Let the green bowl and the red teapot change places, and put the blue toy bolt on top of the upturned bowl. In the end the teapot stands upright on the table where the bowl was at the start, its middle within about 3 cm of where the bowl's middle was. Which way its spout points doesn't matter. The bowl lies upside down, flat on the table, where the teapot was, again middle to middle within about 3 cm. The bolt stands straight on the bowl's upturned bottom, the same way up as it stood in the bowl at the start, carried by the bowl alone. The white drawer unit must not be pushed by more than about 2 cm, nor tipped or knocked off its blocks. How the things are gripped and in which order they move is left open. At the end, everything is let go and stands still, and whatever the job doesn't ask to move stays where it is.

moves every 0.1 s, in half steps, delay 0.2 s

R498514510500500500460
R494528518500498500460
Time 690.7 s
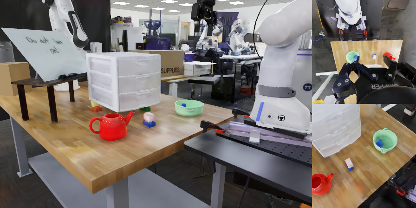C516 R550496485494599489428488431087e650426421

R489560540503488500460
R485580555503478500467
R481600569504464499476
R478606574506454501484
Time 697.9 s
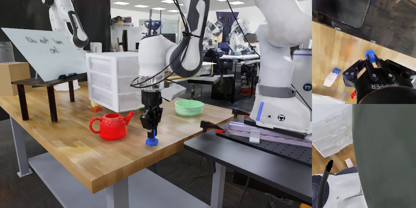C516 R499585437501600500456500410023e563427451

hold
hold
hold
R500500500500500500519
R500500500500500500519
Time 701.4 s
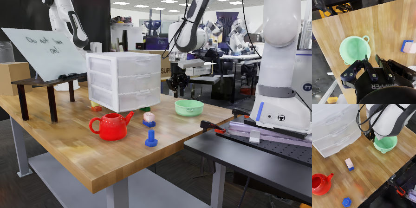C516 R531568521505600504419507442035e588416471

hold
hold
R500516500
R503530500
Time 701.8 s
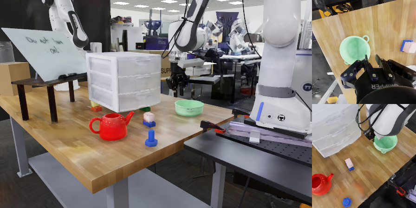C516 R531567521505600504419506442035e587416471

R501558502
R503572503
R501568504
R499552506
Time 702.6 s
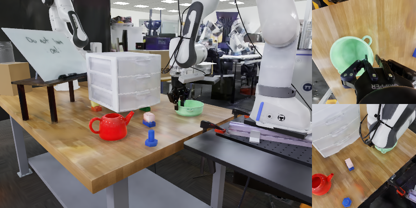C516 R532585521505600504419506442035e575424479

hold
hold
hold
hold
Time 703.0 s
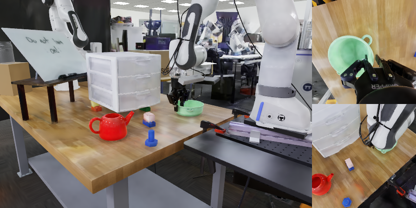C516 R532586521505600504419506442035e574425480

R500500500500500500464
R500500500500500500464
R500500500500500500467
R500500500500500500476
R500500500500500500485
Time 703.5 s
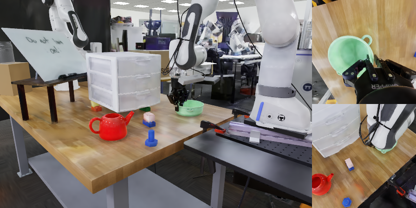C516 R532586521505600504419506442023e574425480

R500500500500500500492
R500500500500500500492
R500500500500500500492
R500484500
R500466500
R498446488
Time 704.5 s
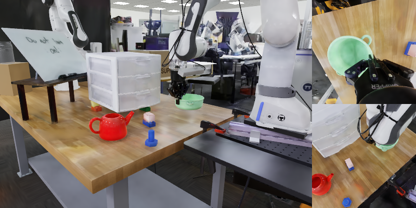C516 R530576518505600503418506443008e581419474

R448496375500518500492
R449494376500518500492
R453496384500516500492
R465514418502512499492
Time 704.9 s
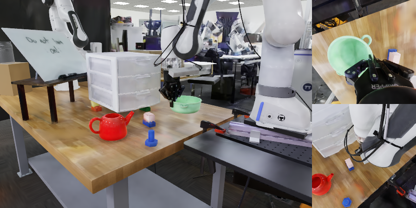C516 R522574497506600503413506451008e581417466

R475530446502508499492
R488548482
R493552495
R497536500
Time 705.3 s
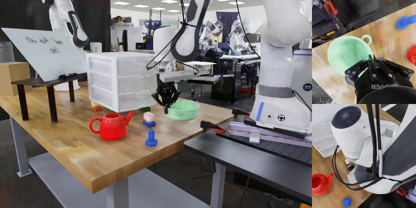C516 R515576478507600503409507459008e577418461

R496522501
R496514501
R498518501
R498514501
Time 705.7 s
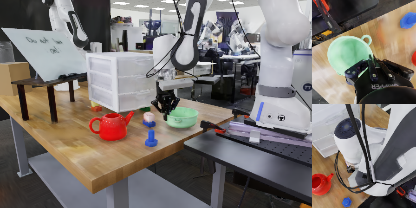C516 R514584477506600503409507460008e570423462

R498506501
hold
hold
hold
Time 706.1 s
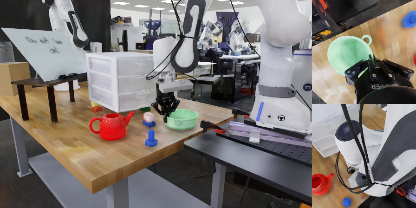C516 R514586477506600503409507460008e568424462

R498500501500500500528
R498498501500500500528
R498498501500500500527
R500500500500500500518
R500500500500500500510
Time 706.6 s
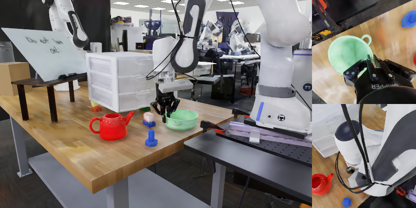C516 R514586477506600503409507460017e568424462

hold
hold
hold
R500486500500500500508
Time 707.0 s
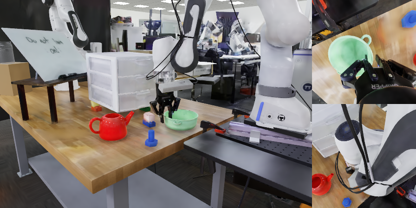C516 R514586478506600503409507460036e568424462

R500472500500500500508
R497446493500498500506
R493432485500496500500
R475442459500480503500
R457460440499466506500
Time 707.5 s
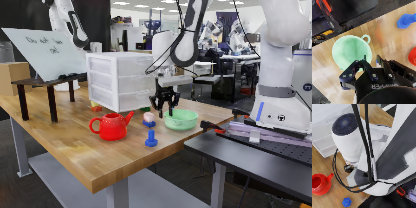C516 R513578477506600503409507459044e573420461

R439478434499450508500
R430480441502438512500
R423480452500436513500
R421484453500436513500
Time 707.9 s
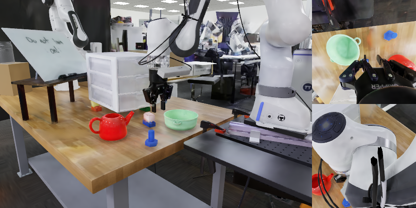C516 R505570466501600504422503438044e579417457

R416482460499436511500
R416482462499436511500
R414482467500436513500
R414482469500436513500
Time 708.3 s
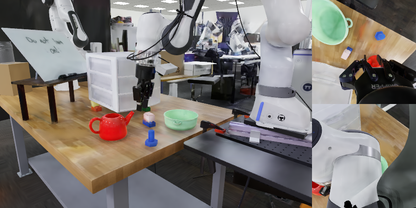C516 R486565456489599502467498406044e575419457

R413484475499436511500
R411482479499436511500
R406482488499442508500
R404484492499448508500
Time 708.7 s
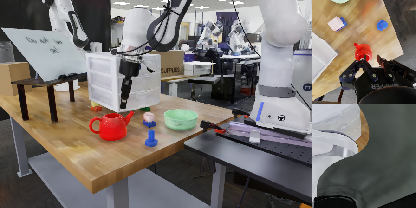C516 R468561450480598495516498401044e569423461

R415496499499466506500
R431510507497484503500
R464524500
R482528497
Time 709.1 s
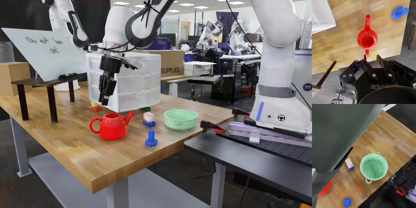C516 R450559450477597488546500411044e561430467

R496518495
R496506498
hold
hold
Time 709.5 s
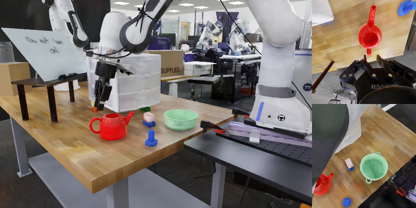C516 R447563449478597487548499412044e556435468

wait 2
R496516495
R492532493
R482562494
R475578494
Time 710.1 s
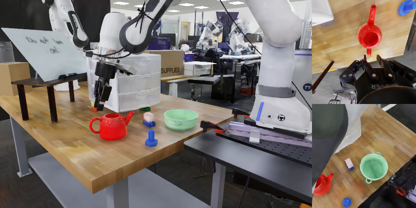C516 R447565449478597487548499412044e555436468

R477572493
R481556492
R486534496
R490526498
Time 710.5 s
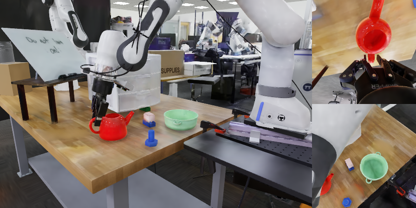C516 R443579447478597487548499412044e548445468

R494514499
R497504500
hold
hold
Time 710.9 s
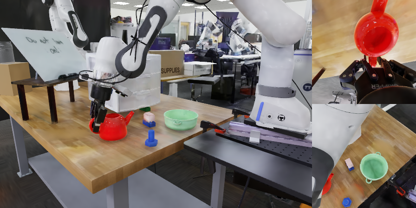C516 R442584447478597487548499412044e545449468

hold
R498500501501502502460
R498500501500502500460
R502502499502500499460
R502500499500500500468
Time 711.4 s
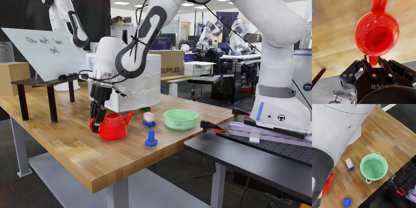C516 R442583447477597488547500412036e545449468

R500498500500500500477
R500500500500500500483
R500500500500500500483
R500500500500500500483
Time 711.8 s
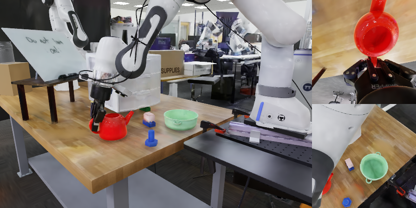C516 R442583447477597488547500412017e545448467

R500488500
R500476500
R513446503
R527424501
R565414507
R593418510500502500490
R614432521500506500490
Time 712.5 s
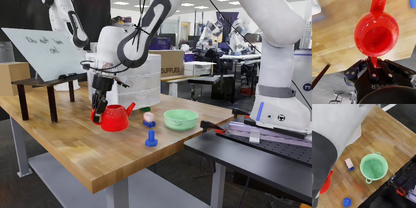C516 R444575447477597488547500412017e549442467

R616438530498508501490
R615450544498508501490
R615458554498508501490
R611470565500506500490
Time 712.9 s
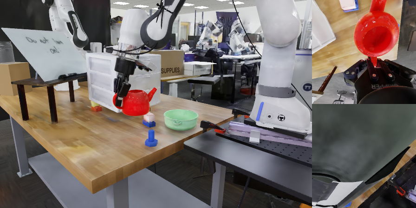C516 R468559453477597489542500409017e570423466

R605478570500506500490
R598486577500508503490
R596490582500508503490
R594498588501506502490
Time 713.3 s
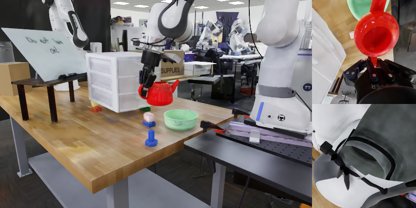C516 R491553468477597491537500407017e589414459

R589502595500506500490
R581514604498508501490
R577520608498508501490
R563532611500508500490
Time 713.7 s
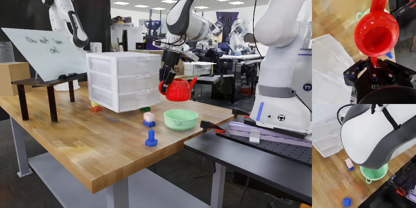C516 R509554484476597492531500405017e598411452

R550542614500508500490
R532556613
R521562609500502500490
R509564585
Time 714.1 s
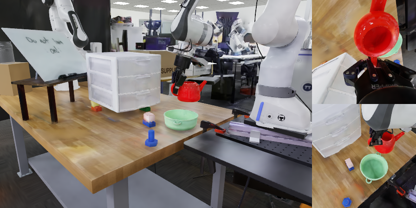C516 R525562510475597493524500403017e595413464

R505564563501502502490
R499556531
R497548515
R493530503
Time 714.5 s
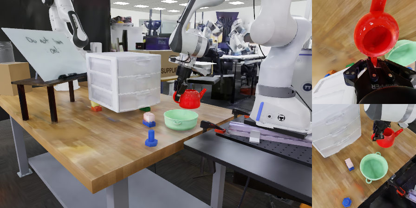C516 R528575526475597494522499403017e588420483

R494518502
R497512503
R497512503
R495508504
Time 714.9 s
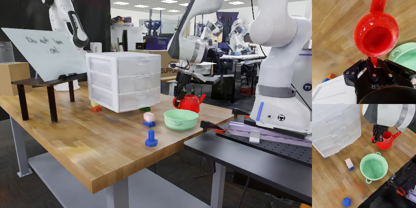C516 R528582527475597494522499403017e585424490

R495502504
R497498503
hold
hold
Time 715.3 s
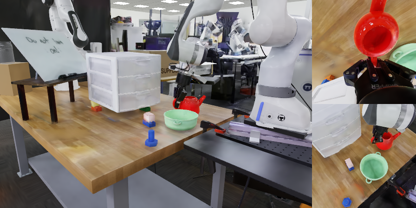C516 R528583527475597494522500403017e585425492

hold
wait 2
R500498500500500500527
R500498500500500500527
R500498500500500500527
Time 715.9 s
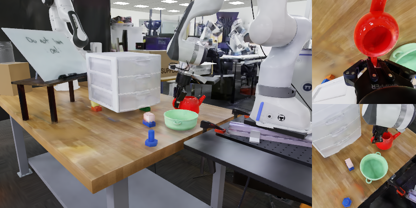C516 R528583527475597494522500403017e585425492

R500502497499500498519
R500504497499500498510
hold
hold
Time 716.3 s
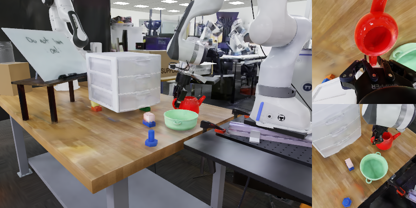C516 R528583527475597494522500403043e585425492

hold
hold
hold
hold
R504488502500500500508
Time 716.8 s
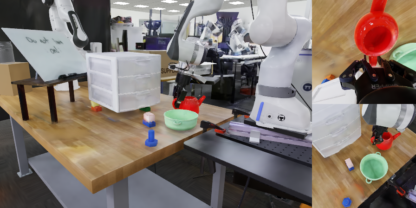C516 R528583527475597494522500403044e585425492

R507474502500500500508
R514442499500498500506
R521420494
R518412468507492492500
R511420447513486487500
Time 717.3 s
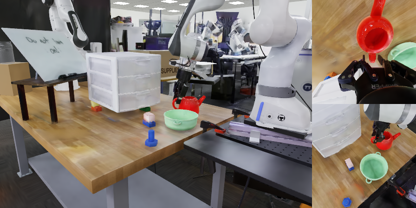C516 R529575528475597494523500403052e588421485

R502444426519480479500
R505460429521476478500
R509474428524472473500
R511478422527470473500
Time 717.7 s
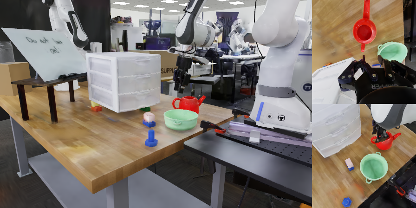C516 R530561517485599501536506407052e597412464

R513482408532466469500
R514488399532462466500
R510494397532462466500
R508498398533464468500
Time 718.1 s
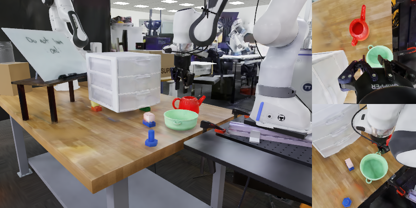C516 R532557499503598519561513422052e602411451

R502506403533464468500
R493512403532462469500
R481522415526468471500
R478526431524472476500
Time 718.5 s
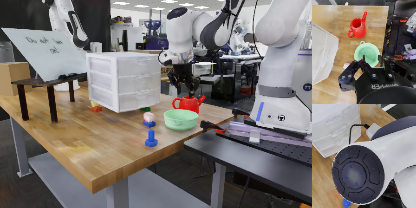C516 R534557480516589543581513443052e602411442

R466536442521476478500
R459542443521478481500
R456550455513486487500
R458554467508494494500
